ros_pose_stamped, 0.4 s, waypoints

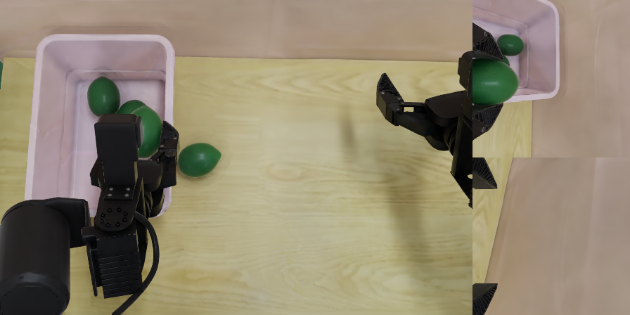R 477 -228 190, 79 12 -60, 16 -99 1, 108. L 398 171 186, 74 -2 -67, -5 -100 -3, 56. Camera 178 50 971, 22 -1 -98, -4 -100 0
right_pose: {position: {x: 0.4769, y: -0.2285, z: 0.1898}, orientation: {x: -0.893, y: -0.075, z: -0.443, w: 0.030}}
right_gripper: {position: 0.1080}
left_pose: {position: {x: 0.3981, y: 0.1715, z: 0.1858}, orientation: {x: -0.915, y: 0.026, z: -0.404, w: 0.003}}
left_gripper: {position: 0.0559}

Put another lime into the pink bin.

left_pose: {position: {x: 0.4072, y: 0.2453, z: 0.0881}, orientation: {x: -0.950, y: -0.038, z: -0.307, w: 0.032}}
left_gripper: {position: 0.0372}
